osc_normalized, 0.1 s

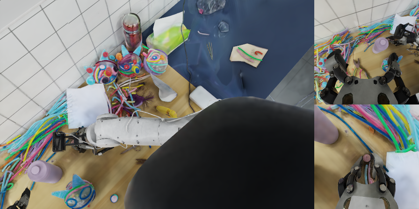R 539 122 18, 46 51 -73, 80 -60 9, 20. L 456 343 236, 77 -23 -59, -28 -96 1, 120. Camera 164 27 1016, 26 -24 -94, -68 -74 0

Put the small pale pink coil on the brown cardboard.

[0.000, 0.000, 0.000, 0.000, 0.000, 0.000, 1.00, 0.000, 0.000, 0.000, 0.000, 0.000, 0.000, -1.00]
